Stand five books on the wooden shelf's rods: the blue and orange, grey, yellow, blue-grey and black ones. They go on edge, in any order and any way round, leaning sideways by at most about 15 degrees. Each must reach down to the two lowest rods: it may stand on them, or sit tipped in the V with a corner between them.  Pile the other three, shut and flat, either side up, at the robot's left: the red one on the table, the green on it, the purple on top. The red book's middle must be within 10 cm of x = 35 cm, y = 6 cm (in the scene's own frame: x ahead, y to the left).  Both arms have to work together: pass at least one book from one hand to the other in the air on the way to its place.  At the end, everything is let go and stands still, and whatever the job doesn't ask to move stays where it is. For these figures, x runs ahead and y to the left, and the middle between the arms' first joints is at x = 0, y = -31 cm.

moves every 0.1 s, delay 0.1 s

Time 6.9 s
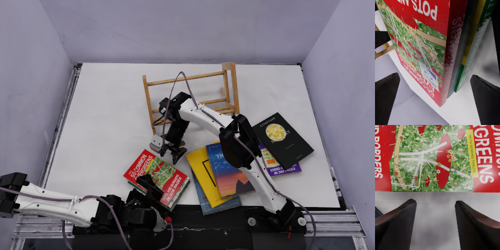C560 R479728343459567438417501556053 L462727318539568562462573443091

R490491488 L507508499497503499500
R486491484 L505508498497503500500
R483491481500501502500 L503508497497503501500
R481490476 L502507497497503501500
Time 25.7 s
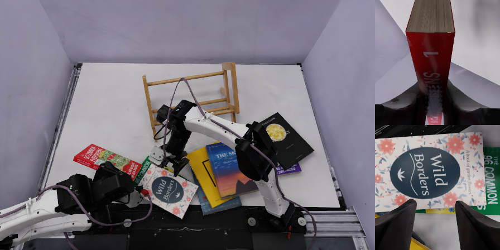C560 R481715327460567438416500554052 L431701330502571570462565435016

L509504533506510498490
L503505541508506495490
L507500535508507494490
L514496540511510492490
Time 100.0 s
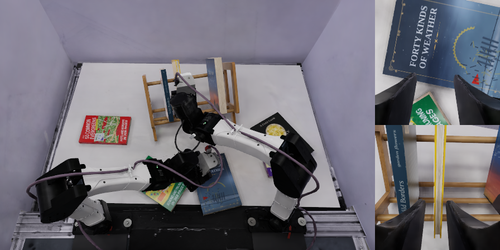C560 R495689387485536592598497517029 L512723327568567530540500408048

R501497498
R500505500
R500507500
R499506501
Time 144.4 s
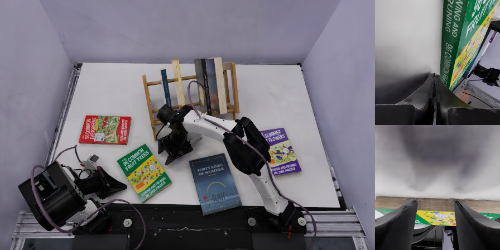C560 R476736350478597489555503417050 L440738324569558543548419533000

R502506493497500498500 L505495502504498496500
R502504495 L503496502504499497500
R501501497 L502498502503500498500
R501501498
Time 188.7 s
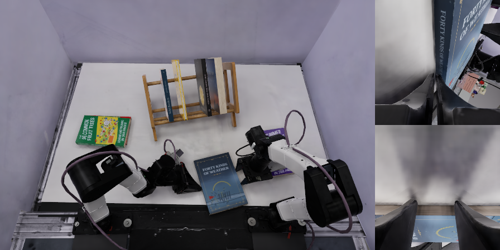C560 R551740330494600498524499403050 L511739321583554517552416512004

R489504497499501504500 L506495506502497496510
R488504496499501505500 L505494506502497495517
R487504496498501506500 L504493506503497496513
R486504496498501506500 L503492506503497495520
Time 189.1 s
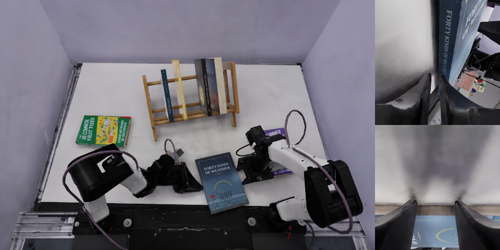C560 R553740331498600499524499403050 L512737321585551516550414511016

R483504495498501508500 L502493505502496496514
R483504495498501508500 L502492505502496496522
R481504495497501509500 L501492506502496498516
R481504495497501509500 L501491506502496499523
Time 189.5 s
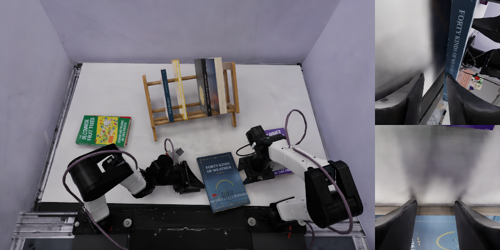C560 R554740331500600499524499403050 L512735321587547516546412510036

R479504495497501510500 L501492506501495500516
R479504495497501510500 L501492507501495501523
R479504495497501510500 L501493507501495501515
R479504494497501510500 L501492507501495502522
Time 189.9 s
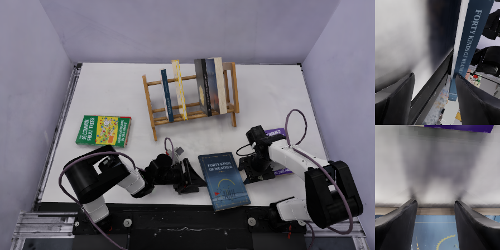C560 R554740331500600499524499403050 L512733321588546516545411509057

R479504494497501510500 L500494507500495502514
R479504495497501510500 L503492508501495501509
R480504495497501510500 L504492509501495499500
R480504495497501510500 L507489510502494497494
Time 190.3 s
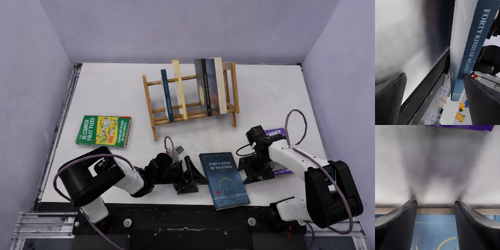C560 R553740331499600499524499403050 L513731321588545517544411509074

R480504495497501510500 L510485512502494494494
R480504495497501510500 L513482513503494492490
R480504495497501510500 L515479515504494490494
R480504495497501510500 L518476515505494489490
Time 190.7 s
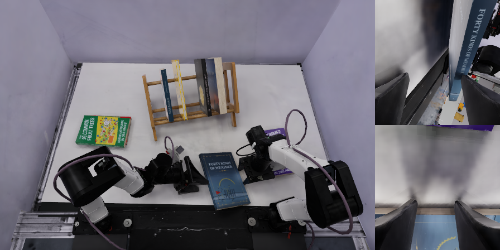C560 R553740331499600499524499403050 L513730321589543517542410510063

R480504495497501510500 L519475515505494488494
R480504495497501510500 L520475516505494488490
R480504495497501510500 L521474516504494487493
R480504495497501510500 L522475515504494488489
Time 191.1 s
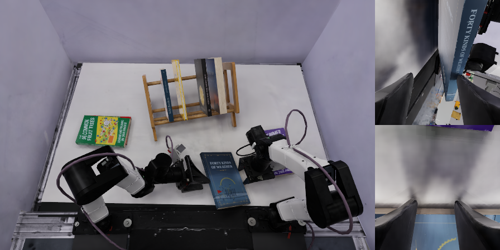C560 R553740331499600499524499403050 L516725322592535517534406508052

R480504495497501510500 L522477515504494488493
R480504495497501509500 L519475513503494491506
R481504495497501509500 L514477511501494495510
R481504495497500509500 L511475509500494497522
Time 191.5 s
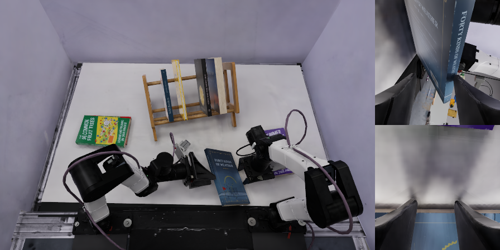C560 R553740331498600499523499403050 L522718324595524519523403504055

R483504495498500508500 L510469507500496497515
R485504495498500507500 L509476506499496503500
R490504496499501504500 L510480507499497508494
R495504496 L511488508498497514484
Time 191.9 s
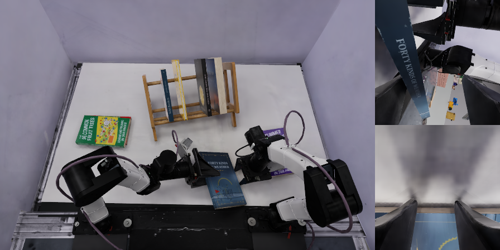C560 R549740330491600498524500403050 L524714324594527519527404506069

R498504497 L509499507497497519485
R501504497 L505510506496497523482
R502504498 L501518504495497526489
R503504498 L498521503494497528482
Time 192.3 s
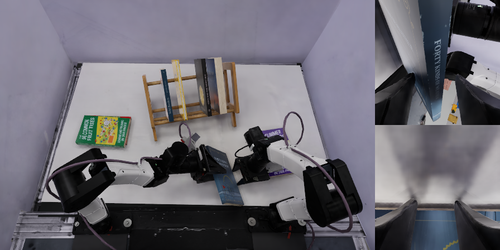C560 R547740330489599497523500403050 L529714326588543518542410510045

R503504498 L497521502495497528488
R503504498 L495519502496497522490
R504504498 L493518501498497516500
R504504498 L490517500499498511500
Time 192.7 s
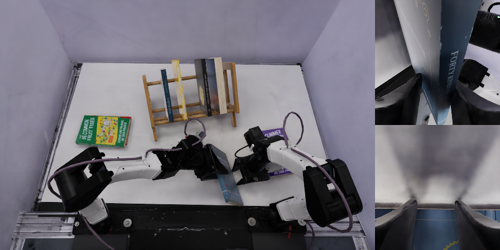C560 R547740330488599497523500403050 L530716326579559517558420514033

R505504498499500497500 L492513501500498507500
R506504498500500496500 L496506502501498504500
R506503498500500496500 L498502503
R506503498500500496500 L500500503
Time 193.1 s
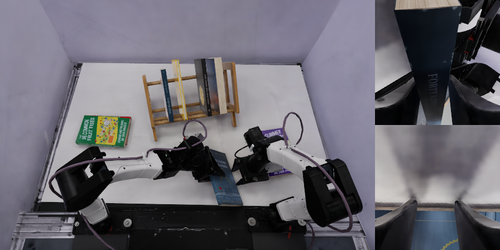C560 R547740330487599497523500403050 L528719326575565516563424515033

R506503498499500497500 L501498503501499500467
R505503498499500497500 L502497503501499499467
R506503498499500497500 L503495503501500498479
R506504498500500496500 L509486505502499493486
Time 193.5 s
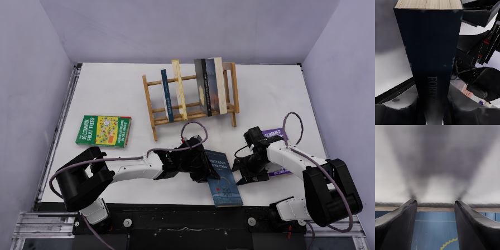C560 R547740330487599497523500403050 L526722325570569516567428516015

R506504498500500496500 L509486504502500493486
R506504498500500496500 L509487504502500493486
R506503498500500497500 L503476502502500494490
R505503498500500497500 L496465500501500496490
R505503498499500497500 L496465499501500496490
R506504498500500496500 L496467499501500496490
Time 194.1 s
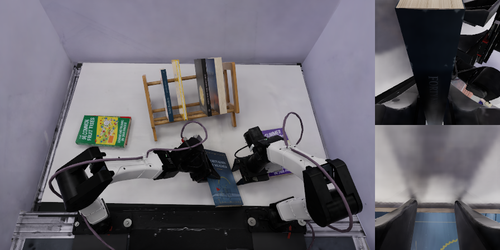C560 R546740330487599497523500403050 L526719325571568517566427515015

R506503498500500496500 L497477499
R506503498500500496500 L496488499
R506503498500500496500 L496490499
R506503498500500496500 L496490499
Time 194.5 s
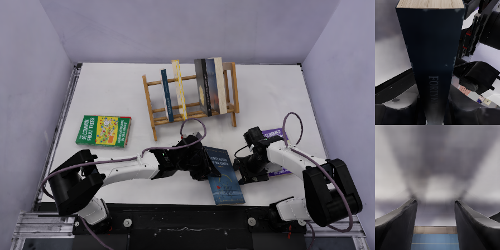C560 R546740330486599497523500403050 L526716325573566518565425514015

R506503498500500496500 L496491499
R507503499500500496500 L497493499
R507503499500500496500 L497498498
R508503499500500496500 L497503497
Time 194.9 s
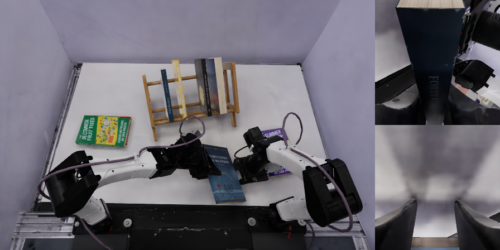C560 R546740330486599497523500403050 L525712326574565519563424514015

R507503499500500496500 L498505497
R507503499500500496500 L498505497
R507503499500500496500 L498505498
R508503499500500496500 L498504499
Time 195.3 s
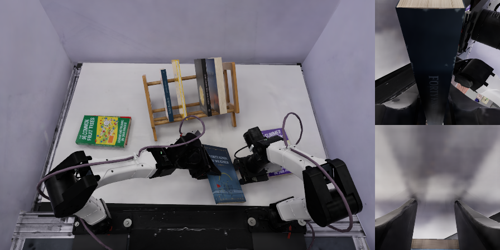C560 R546740330486599497523500403050 L525713325574565518564424515015

R507503499500500496500 L499504499
R507503499500500496500 L499503499
R508503499500500496500 L499503500
R508503499500500496500 L499503500
R507503499500500496500 L499503500
R507503499500500496500 L499503500
R507503499500500496500 L499503500
R508503499500500496500 L499503500
R507503499500500496500 L499503500
R507503499500500496500 L499503500
R507503499500500496500 L499503500
R512487500500500496500 L495493497
R517471501500500496500 L491483495
R518465502505498501500 L486473495500501496490
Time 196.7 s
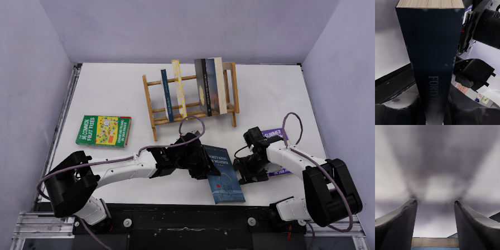C560 R546739329487599496523499403050 L524713325573567517565425516015

R515459506512496508500 L483462496501502490490
R509461507518493513500 L482460498502503486490
R503465504519491516500 L480468497502504486490
R497471500518489517500 L481479495501505486490
